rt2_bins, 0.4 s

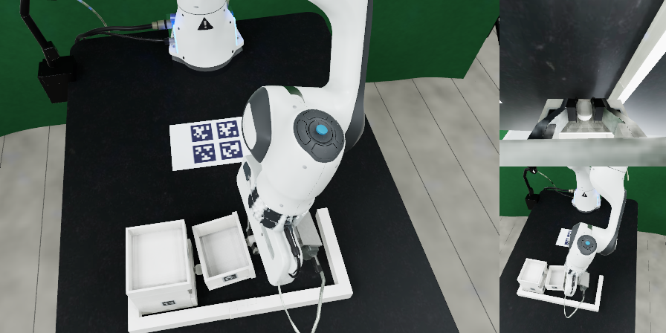R 552 15 88, 1 -26 -96, 100 10 -1, 18. Camera 853 -56 776, -54 11 -83, 19 98 0

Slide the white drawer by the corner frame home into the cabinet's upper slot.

0 127 128 128 128 127 128 255
